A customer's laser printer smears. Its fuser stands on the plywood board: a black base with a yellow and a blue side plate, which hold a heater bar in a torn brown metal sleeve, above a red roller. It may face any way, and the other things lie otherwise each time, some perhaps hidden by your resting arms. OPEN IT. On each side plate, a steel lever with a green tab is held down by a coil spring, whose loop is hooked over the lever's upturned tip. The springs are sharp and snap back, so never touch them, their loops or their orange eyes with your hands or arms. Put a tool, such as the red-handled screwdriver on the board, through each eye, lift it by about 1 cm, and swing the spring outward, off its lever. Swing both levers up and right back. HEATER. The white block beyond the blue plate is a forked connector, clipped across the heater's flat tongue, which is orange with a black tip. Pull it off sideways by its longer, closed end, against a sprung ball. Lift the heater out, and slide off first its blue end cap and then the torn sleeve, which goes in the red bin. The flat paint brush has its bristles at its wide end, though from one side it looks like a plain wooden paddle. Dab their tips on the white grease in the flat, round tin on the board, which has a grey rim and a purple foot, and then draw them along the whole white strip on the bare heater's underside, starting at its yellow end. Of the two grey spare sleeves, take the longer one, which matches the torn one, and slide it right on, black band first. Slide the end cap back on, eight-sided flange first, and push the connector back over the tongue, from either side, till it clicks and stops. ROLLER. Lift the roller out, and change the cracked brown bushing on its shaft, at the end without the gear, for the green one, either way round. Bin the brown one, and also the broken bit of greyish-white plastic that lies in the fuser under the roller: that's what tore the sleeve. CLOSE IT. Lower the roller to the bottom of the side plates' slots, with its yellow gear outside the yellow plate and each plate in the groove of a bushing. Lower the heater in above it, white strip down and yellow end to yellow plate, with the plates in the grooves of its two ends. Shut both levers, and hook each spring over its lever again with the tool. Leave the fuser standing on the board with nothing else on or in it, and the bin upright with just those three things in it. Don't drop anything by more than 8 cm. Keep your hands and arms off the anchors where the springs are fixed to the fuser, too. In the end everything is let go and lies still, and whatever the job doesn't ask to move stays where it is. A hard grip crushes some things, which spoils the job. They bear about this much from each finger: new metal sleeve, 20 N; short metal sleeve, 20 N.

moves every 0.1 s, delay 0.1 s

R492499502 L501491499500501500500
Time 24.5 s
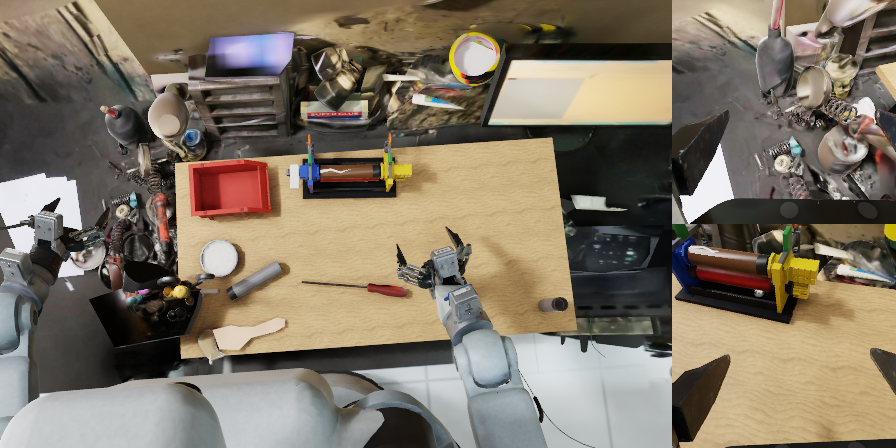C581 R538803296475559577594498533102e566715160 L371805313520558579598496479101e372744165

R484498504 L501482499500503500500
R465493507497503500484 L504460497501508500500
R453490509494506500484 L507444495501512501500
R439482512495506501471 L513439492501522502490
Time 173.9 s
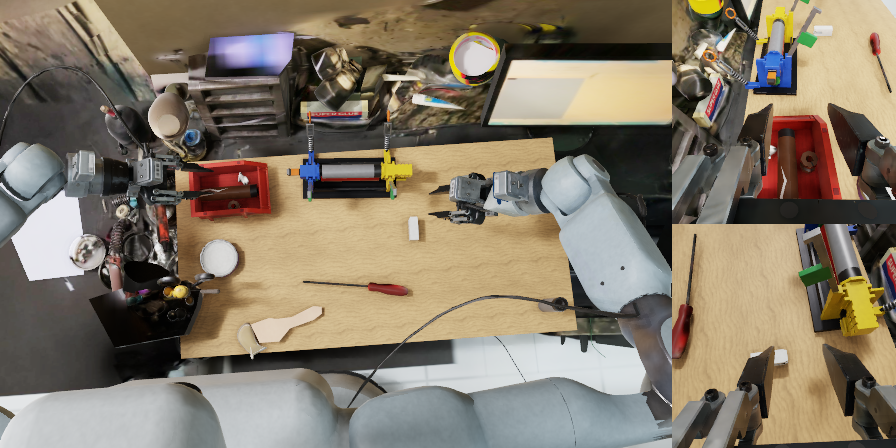C581 R541797302436577508508496600040e597680230 L439784317588547504504499400041e332707244

R493518428498503509500
R489522432499504509500
R488525434499504509500
R481527449498503508500
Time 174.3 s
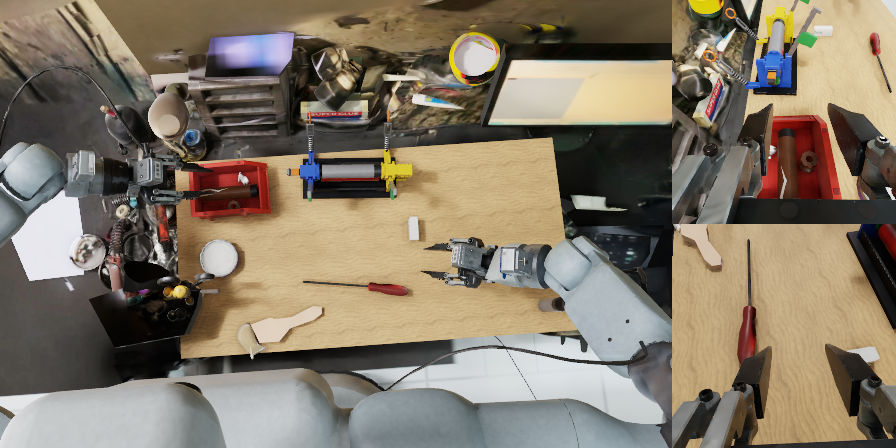C581 R537805275427567513514496599042e598677223 L439784317588547504504499400041e332707244

R477528466498502505500
R479520485499501503500
R486514493
R495507500e500508499
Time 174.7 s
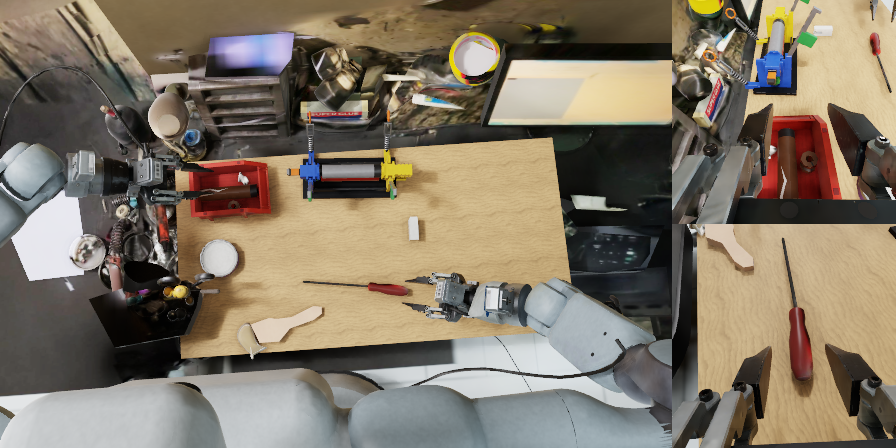C581 R529813268424563513516499599042e598681226 L439784317588547504504499400041e332707244

R499503498e500504496
hold
hold
hold
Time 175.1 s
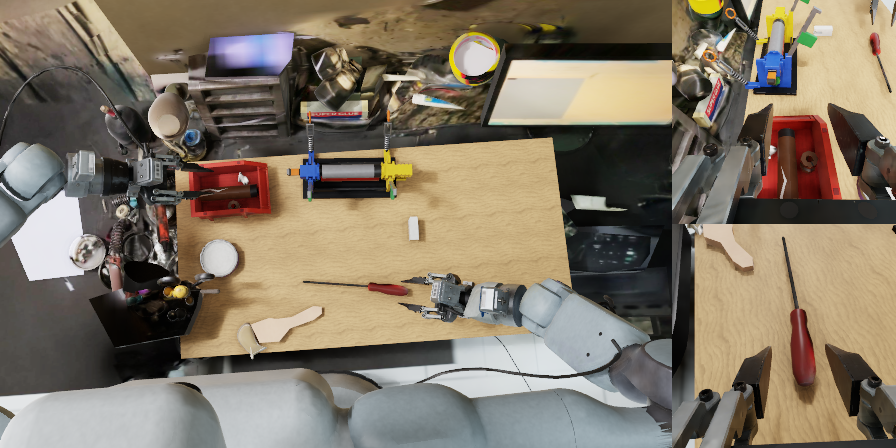C581 R528814267424563513516499599042e598684227 L439784317588547504504499400041e332707244

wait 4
R496504502500500502500
R492509503500499504500
R486514504500499505500
R484518505500500505500
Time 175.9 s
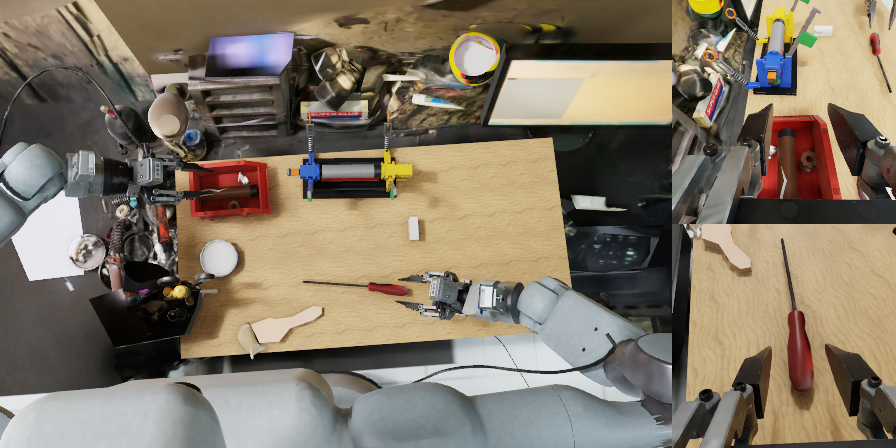C581 R526817268421560512515499599042e597688229 L439784317588547504504499400041e332707244

R482518504500500503500
R483516502
R487510501
R491506500
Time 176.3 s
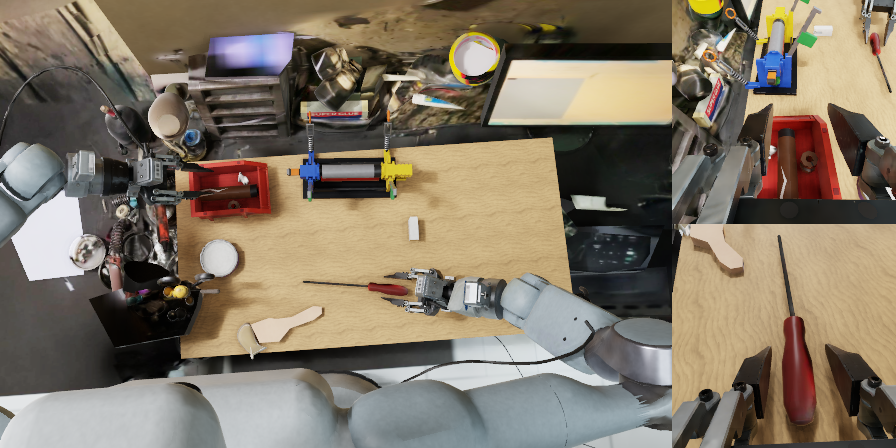C581 R519823270419558512515500599042e595695233 L439784317588547504504499400041e332707244

R496503500499500501460e499506496
R498501499499500501460e500504495
R499500501500501500470
R499500501501500500481
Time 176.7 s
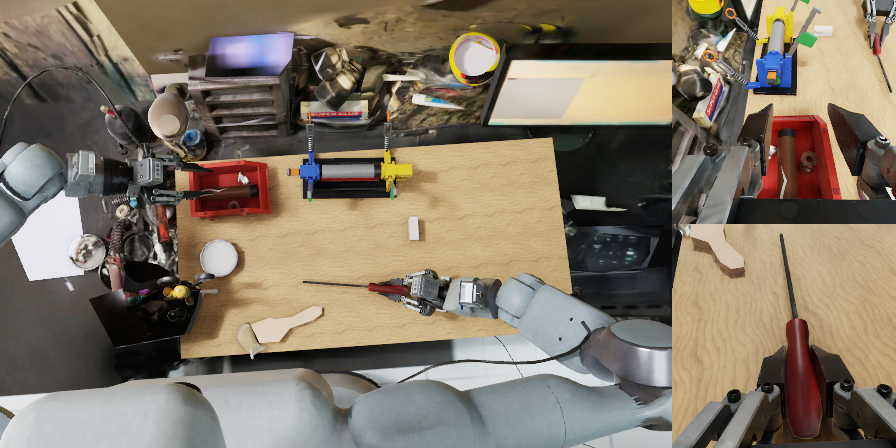C581 R518824270419558512515501599020e595696232 L439784317588547504504499400041e332707244

R499500501500500500481
R499500501500501500481
hold
hold
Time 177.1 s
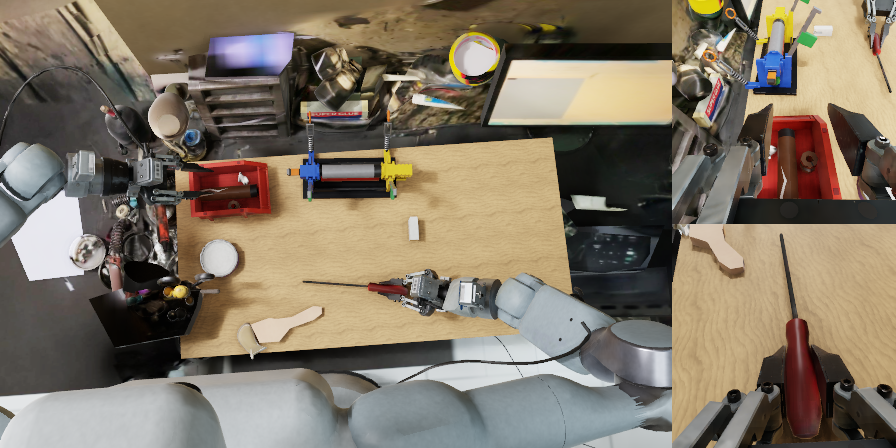C581 R518824270419558512515500599020e595696232 L439784317588547504504499400041e332707244

hold
hold
hold
hold
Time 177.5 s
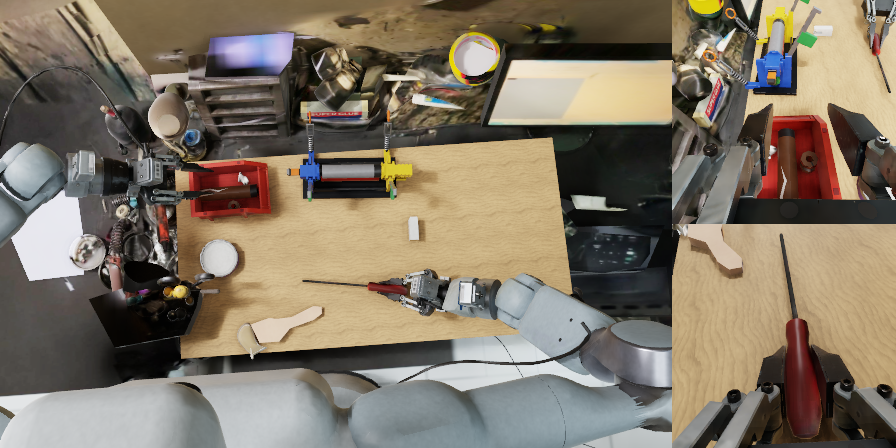C581 R518824270419558513515500599020e595695232 L439784317588547504504499400041e332707244

R499491500
R500482500
R502463502501500500490
R502449504502501499490
R514439510507504496490
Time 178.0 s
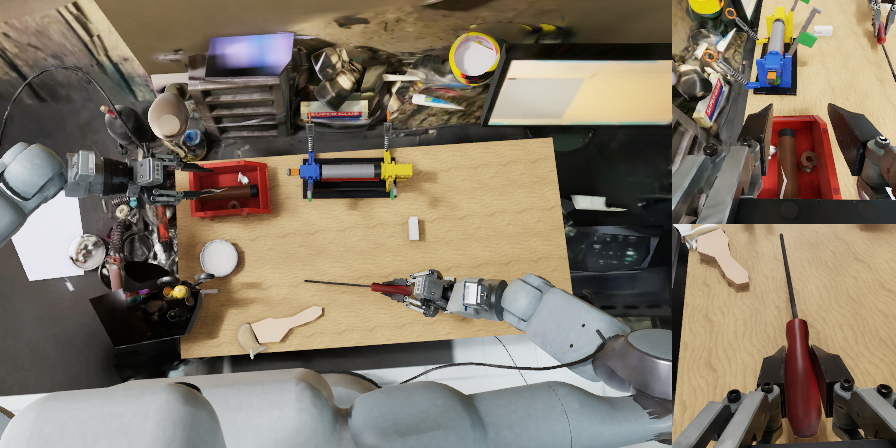C581 R521812270421560514517499599020e597684226 L439784317588547504504499400041e332707244

R524435514510506493490
R535438518511506491490
R537441520511506491490
R542448523511507490490e486445472
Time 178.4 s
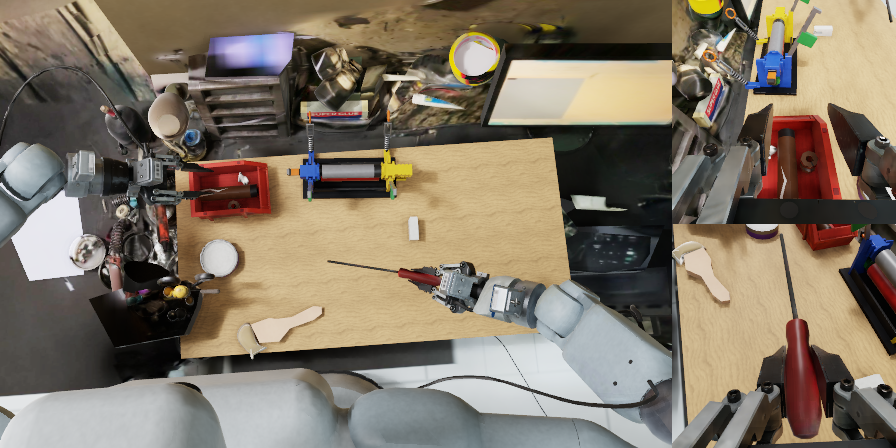C581 R536787276432567530525482595020e596660212 L439784317588547504504499400041e332707244

R544452525511507489490e484451477
R537468523510506489490
R531482525509506490490
R516506526506503494490
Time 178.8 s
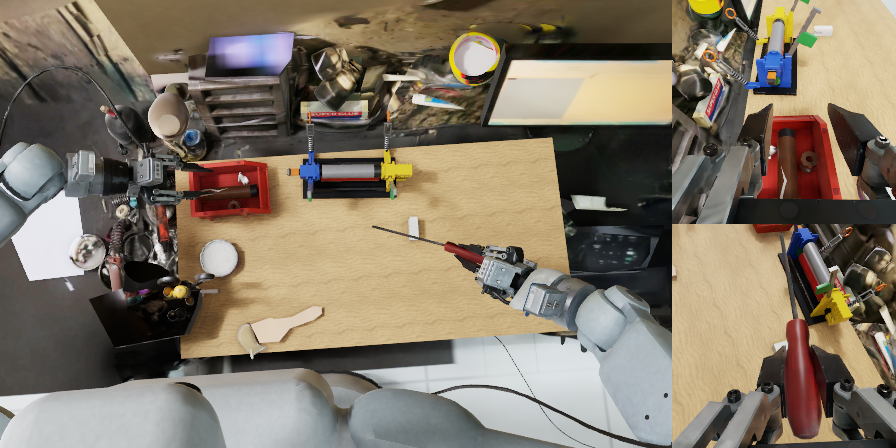C581 R553774286447571546530465589020e593647205 L439784317588547504504499400041e332707244

R509524528504501497490
R502526526
R503521525
R502504536
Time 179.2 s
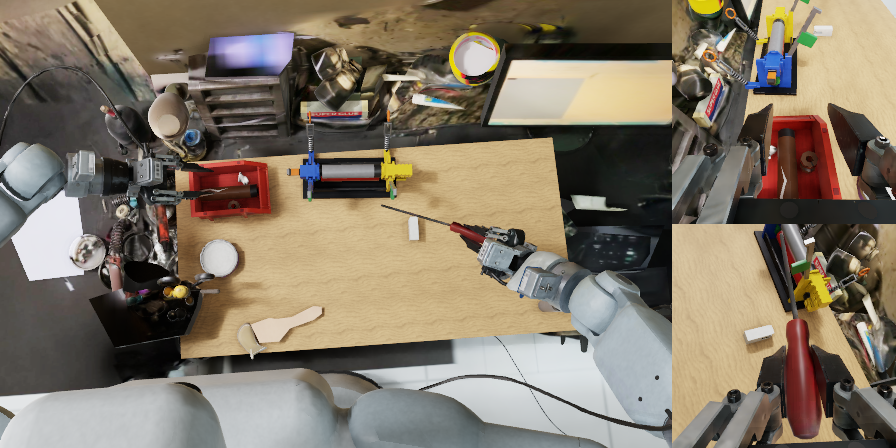C581 R554783296449571549530461587020e595655209 L439784317588547504504499400041e332707244

R501490545
R501491555
R500501556
R500516549
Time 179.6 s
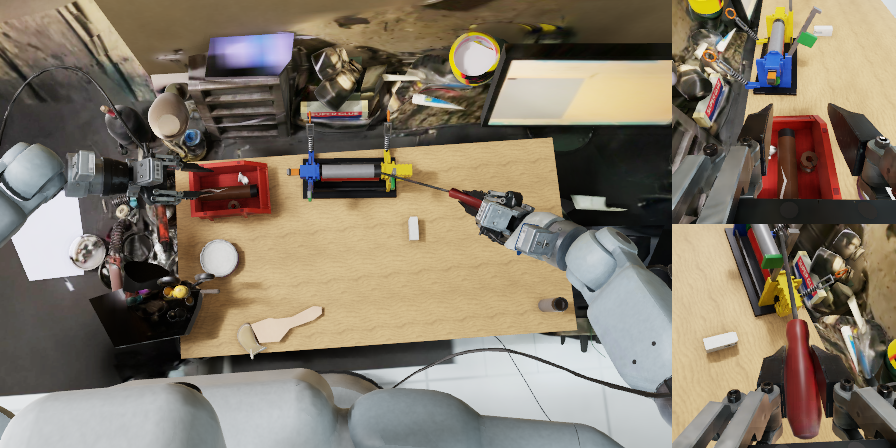C581 R554783313449571548529462588020e597664214 L439784317588547504504499400041e332707244

R502525542
R503529526
R504526518
R504519510
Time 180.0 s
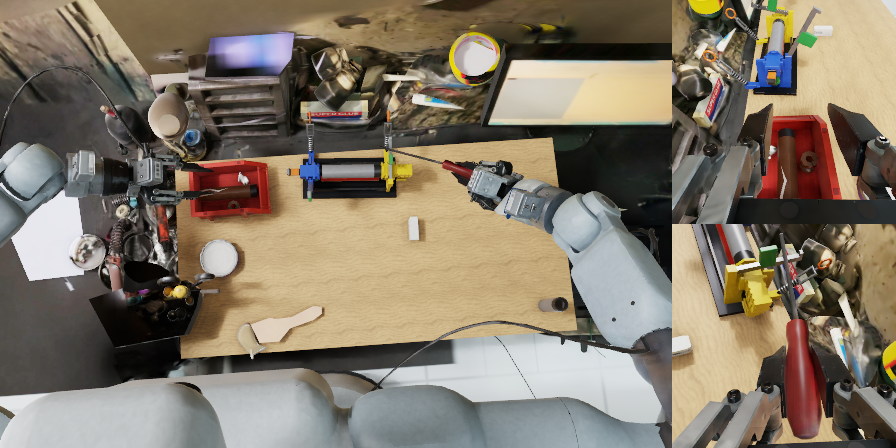C581 R554794328449571549530461587020e598678223 L439784317588547504504499400041e332707244

R501513504
R508502499
R513495496
R519491494
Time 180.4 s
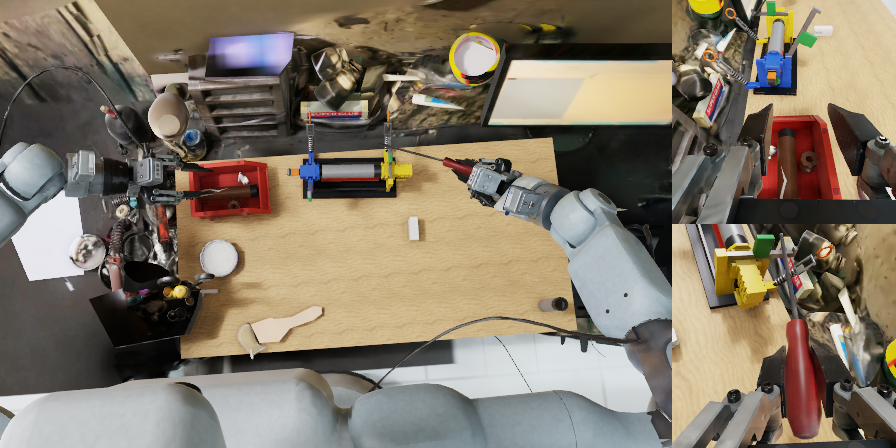C581 R556796328449571549530461587020e598681225 L439784317588547504504499400041e332707244

R520490493
R516493498
R513497504
R510502519
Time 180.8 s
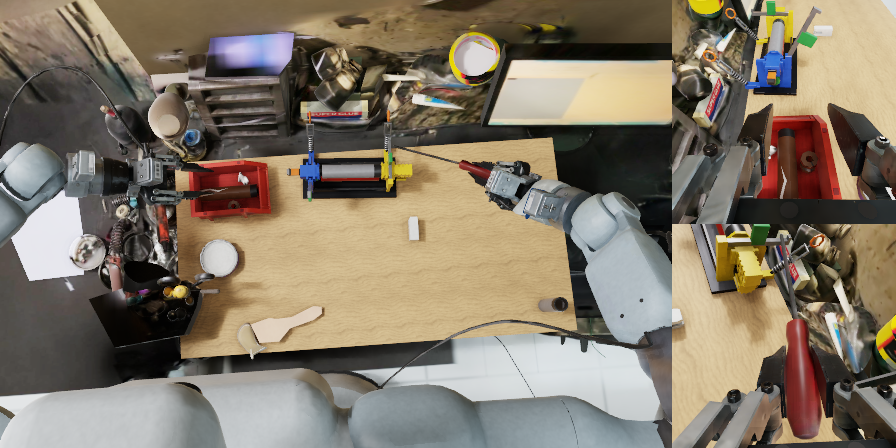C581 R563793327449571549529461587020e598680225 L439784317588547504504499400041e332707244

R509504534
R507504535
R508503529
R502502520
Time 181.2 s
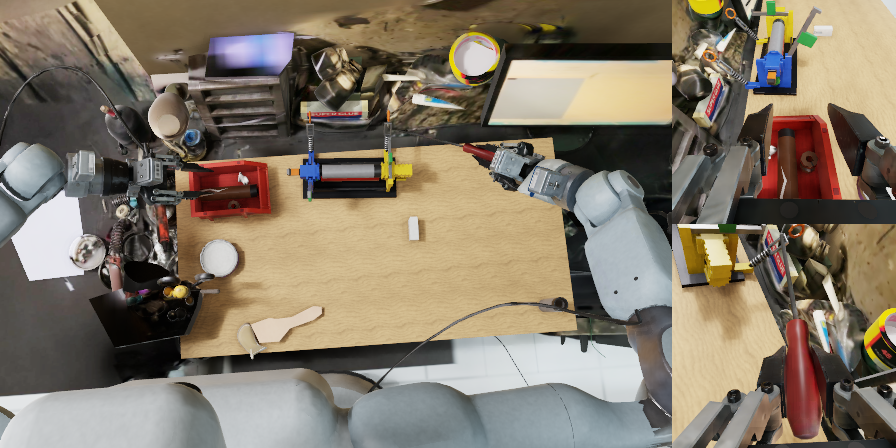C581 R565796338449571548529461587020e597687230 L439784317588547504504499400041e332707244

R496501515e497514503
R492501509e498511500
R492501504
R495500502
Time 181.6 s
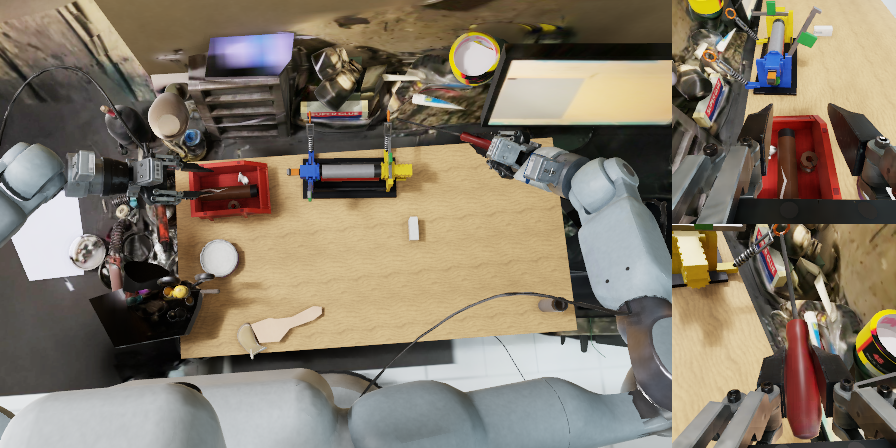C581 R564797342450571549530461587020e596691232 L439784317588547504504499400041e332707244

R497499502
R498499501
R499498501
R499498501
R499499501
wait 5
R494499503500501500490
R490500505
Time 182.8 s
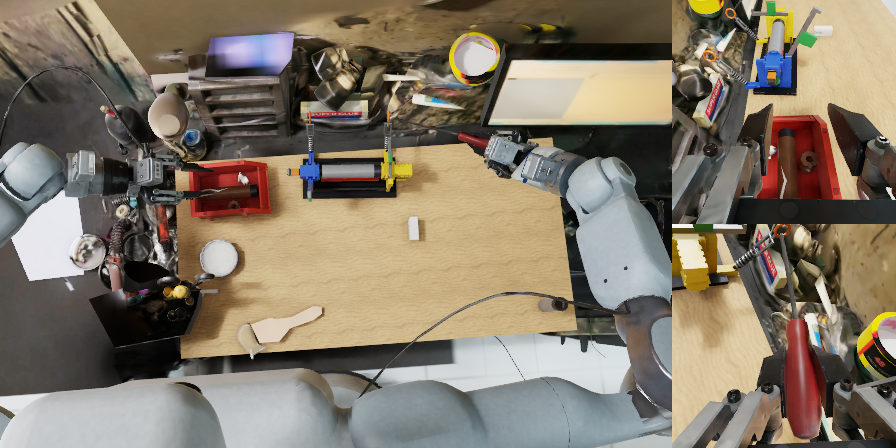C581 R563797343450571549530461587020e596692232 L439784317588547504504499400041e332707244

R480500507
R475501509
R472496506
R474492502
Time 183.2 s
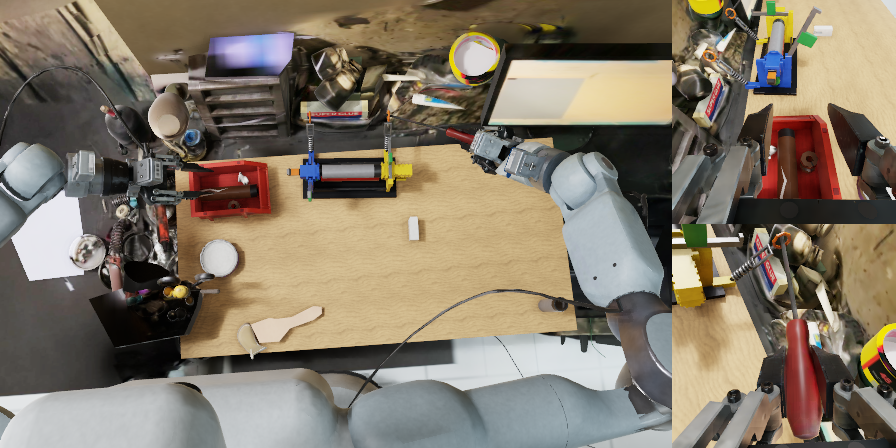C581 R556798345450571549531461587020e595693233 L439784317588547504504499400041e332707244

R478488498
R482486496
R486484490
R489483486
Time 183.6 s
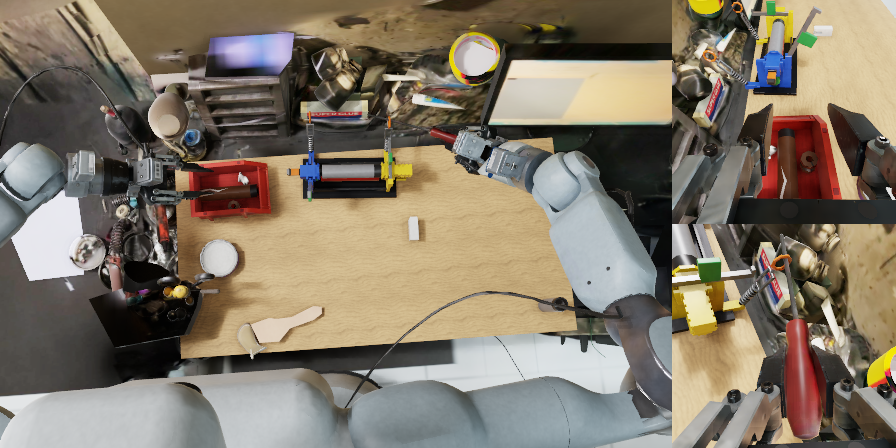C581 R548794343450572549530461587020e596690231 L439784317588547504504499400041e332707244

R493488482
R494493480
R495497482
R496498486
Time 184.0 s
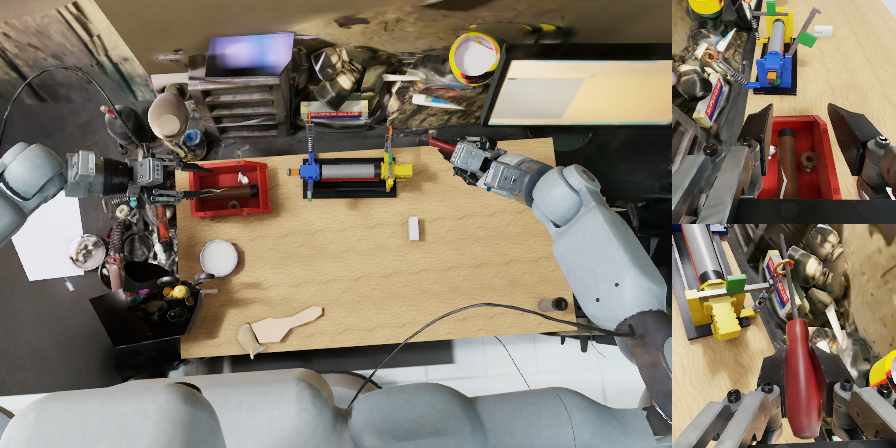C581 R547790336451571550530461587020e598684227 L439784317588547504504499400041e332707244

R496503493
R497508499
R499509500
R501507499
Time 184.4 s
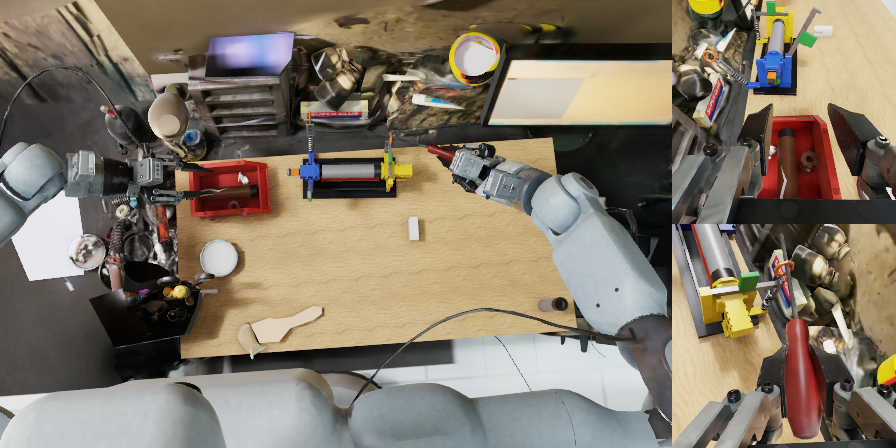C581 R546793334450571549530461587020e598683226 L439784317588547504504499400041e332707244

R511502496
R521497493
R531495490
R535494488
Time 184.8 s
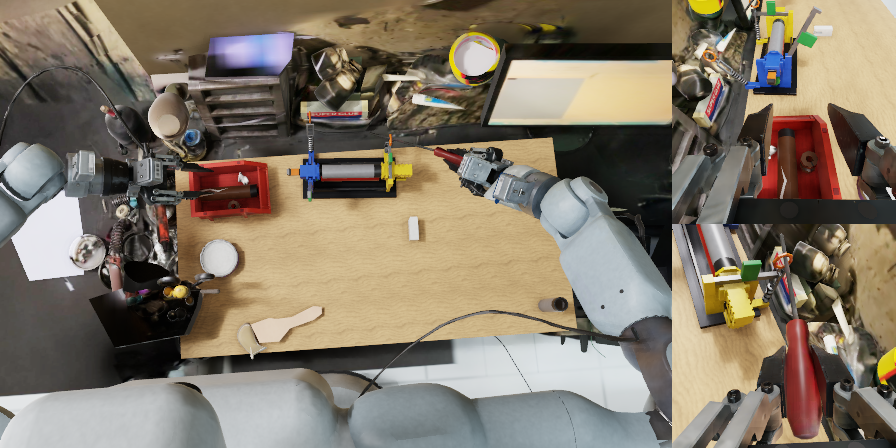C581 R553792332449571549530461587020e598682225 L439784317588547504504499400041e332707244

R531495490
R526496492
R517498493
R513500494
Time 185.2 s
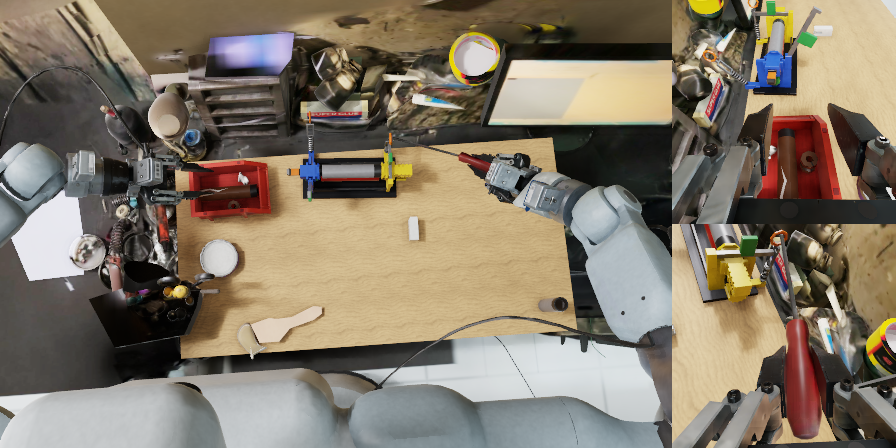C581 R562790329449570550530460587020e598678223 L439784317588547504504499400041e332707244

R506501496
R502501497
R501501498
R501501498
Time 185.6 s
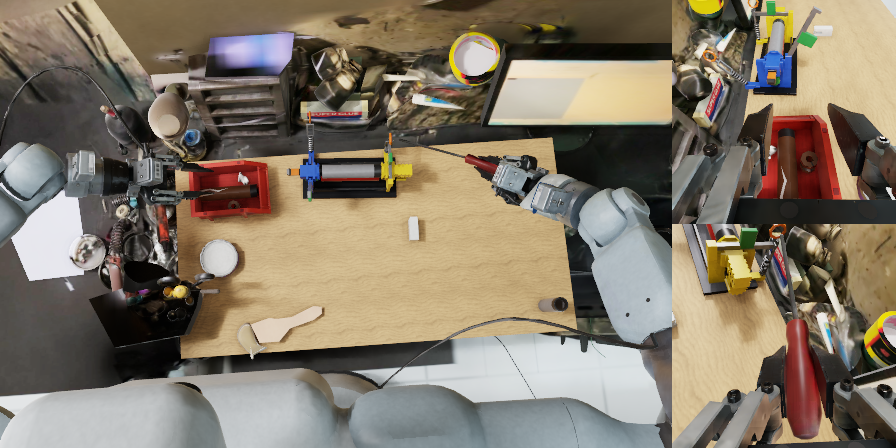C581 R564790328450571550530461587020e598677222 L439784317588547504504499400041e332707244

R501501498
R501501498
R501501498
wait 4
R506497496
R513495493
R509489486499498497490
R500483480499495495490
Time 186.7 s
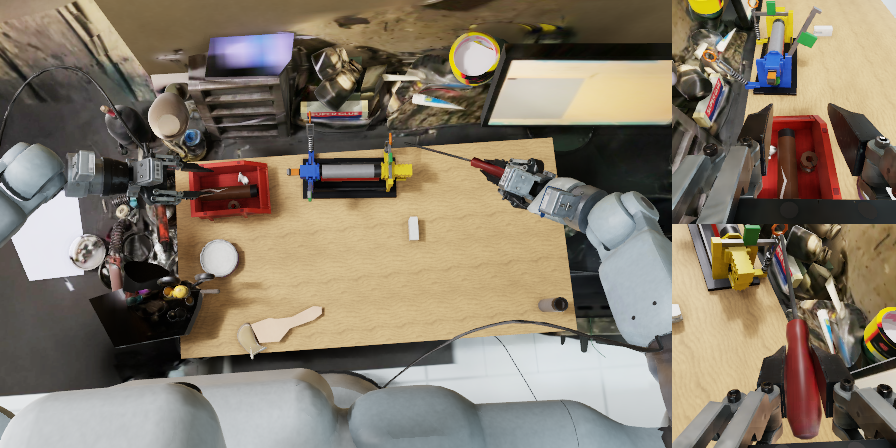C581 R568788325451572549529461587020e598673220 L439784317588547504504499400041e332707244

R473474474499492495490
R454468473499491494490
R438465474500490495490
R434466474500490496490
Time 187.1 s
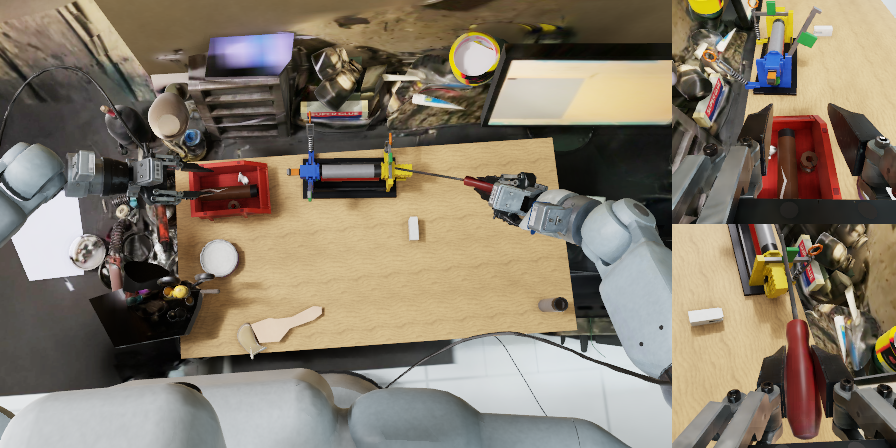C581 R556777313453578541516461591020e597661213 L439784317588547504504499400041e332707244

R432469475500490497490
R432470475500490496490e494479493
R435475478500490496490e497487500
R437480480499489496490
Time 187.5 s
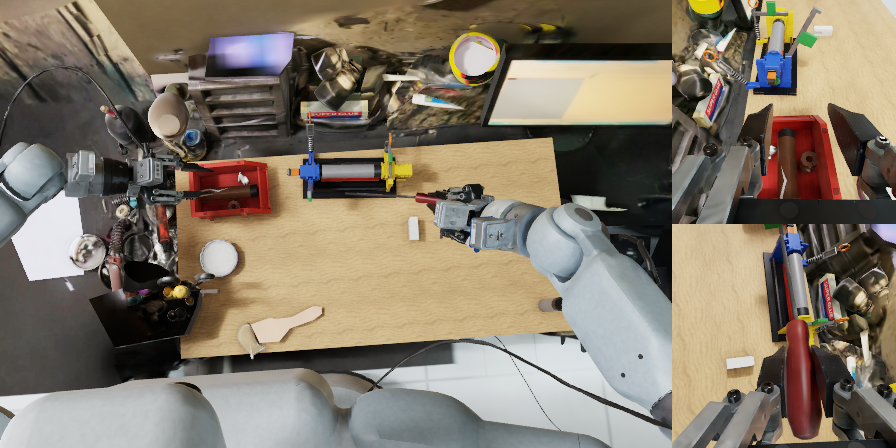C581 R534767305454581536504462592020e596655209 L439784317588547504504499400041e332707244

R450494489499491496490
R460504500501492497490
R478519511500495499490
R489529519
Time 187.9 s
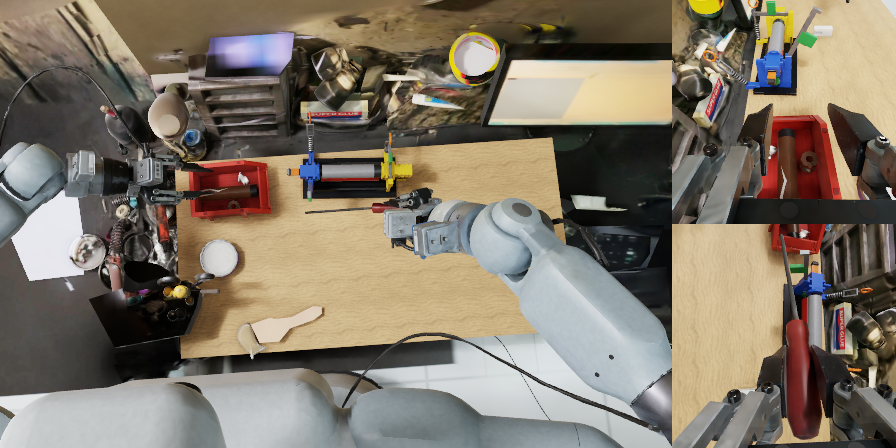C581 R515768302454584529490463592020e597663215 L439784317588547504504499400041e332707244

R500523526
R501510528
R501496540
R500489550
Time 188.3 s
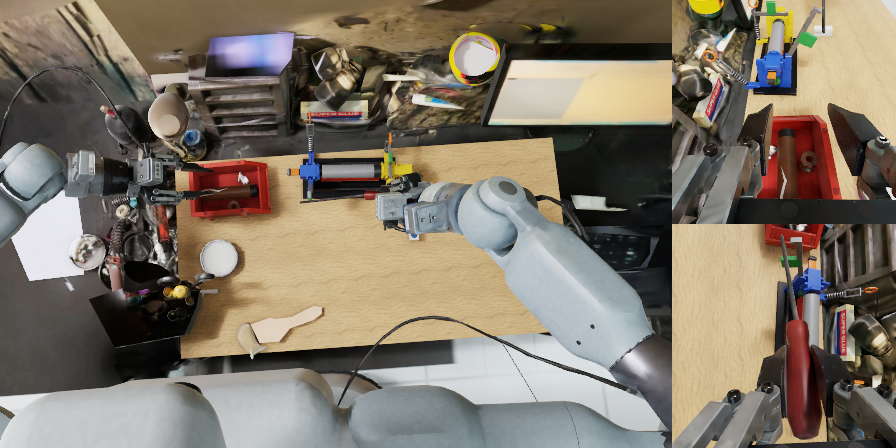C581 R514775312454585527489465593020e598679224 L439784317588547504504499400041e332707244

R501496556
R501506556
R501519546
R501525538e485541521
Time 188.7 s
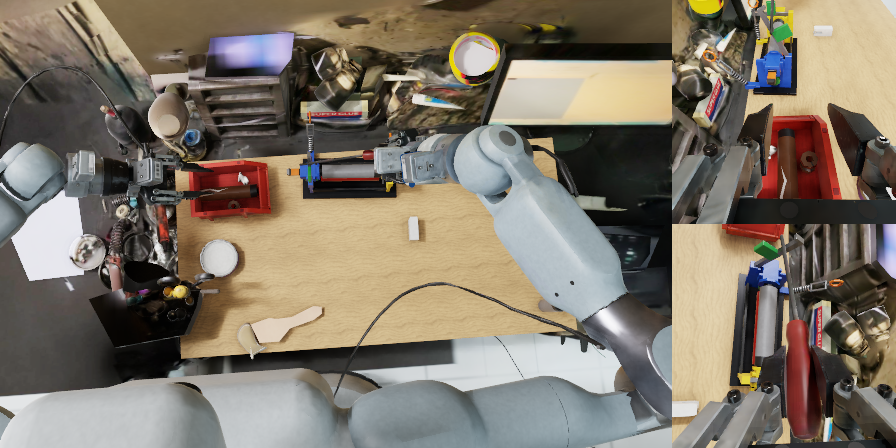C581 R514776330454584528489464593020e595694233 L439784317588547504504499400041e332707244

R502528523e487532513
R500525514
R501517509
R499512505
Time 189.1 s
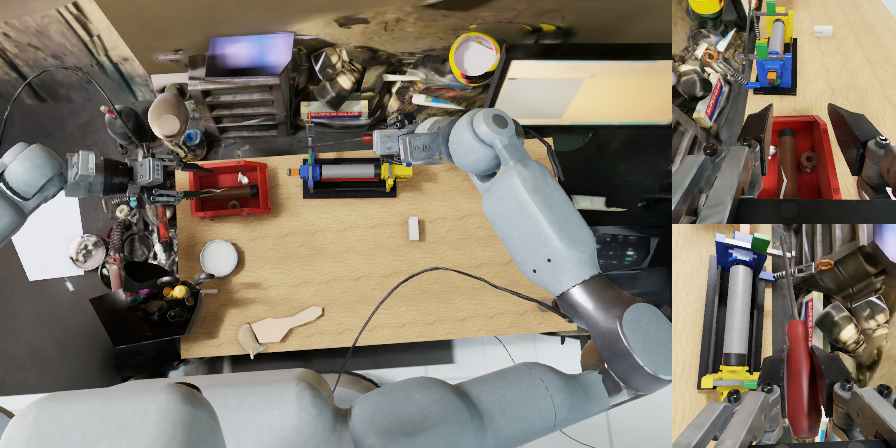C581 R514786339454584528490463592020e591705239 L439784317588547504504499400041e332707244

R506500503
R512491502
R518486502
R518483503
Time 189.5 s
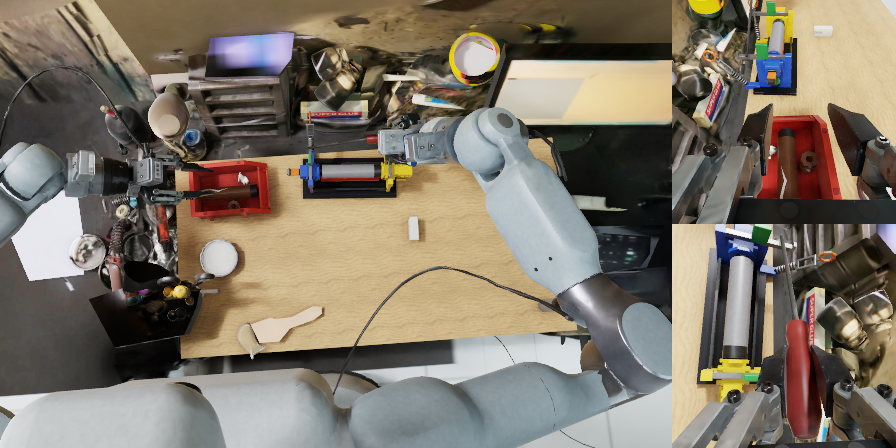C581 R518786339454584528490464593020e591704238 L439784317588547504504499400041e332707244

R515487508
R511491513
R509498526
R508502538
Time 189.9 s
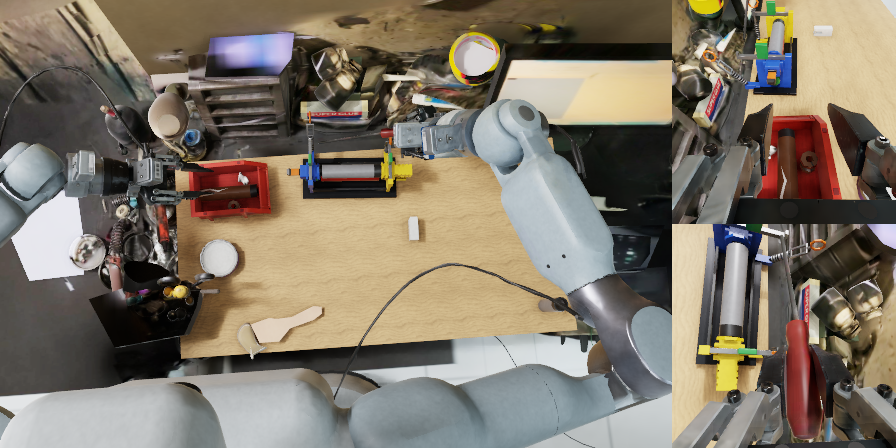C581 R524783344454584528489464593020e591704240 L439784317588547504504499400041e332707244

R507503537
R507503529
R500504518
R495504512
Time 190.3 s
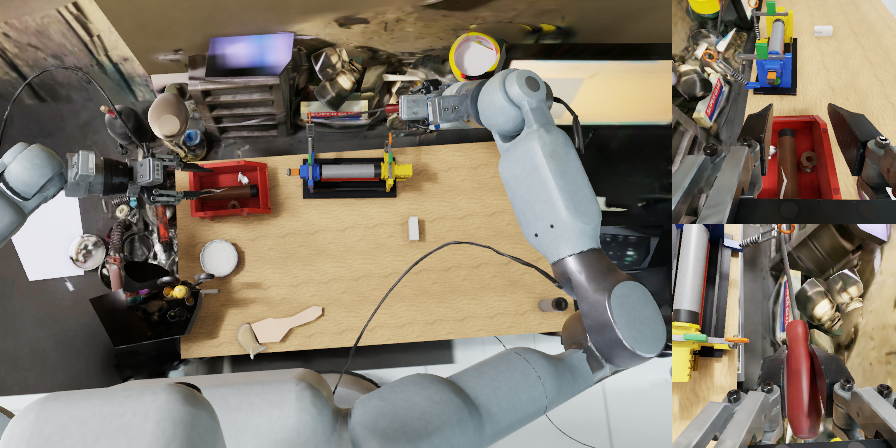C581 R526785355454584529490463592020e586709247 L439784317588547504504499400041e332707244

R491504505
R491503503
R494501502
R496499502
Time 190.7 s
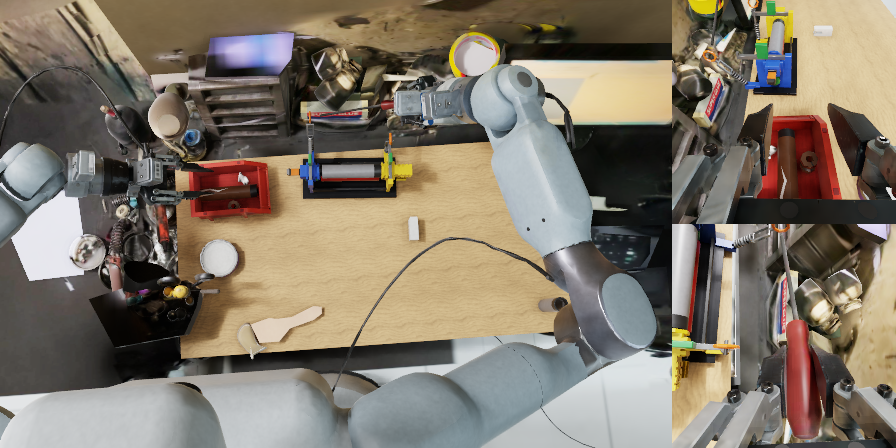C581 R523787356454584528490464593020e584711249 L439784317588547504504499400041e332707244

R498499502e498505499
R498499502e498505499
R498499501
R499498501
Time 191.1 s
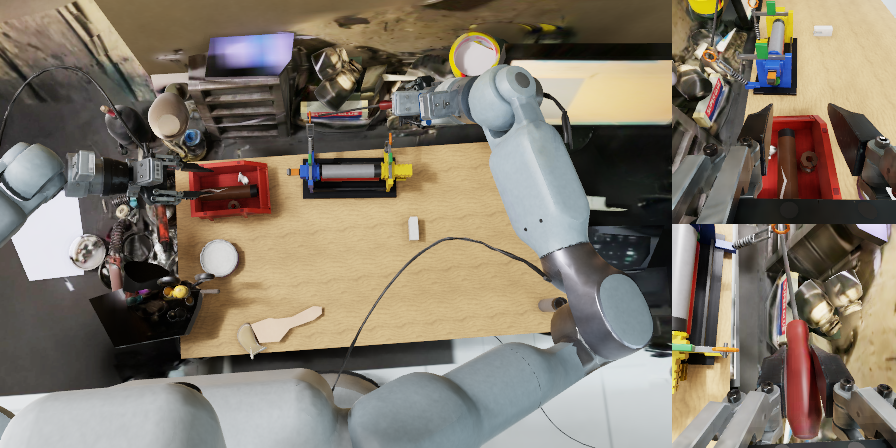C581 R523787356454584528490463593020e584712249 L439784317588547504504499400041e332707244

R499498501
R499499501
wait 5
R496500501
R494501501501500499490
R488503500
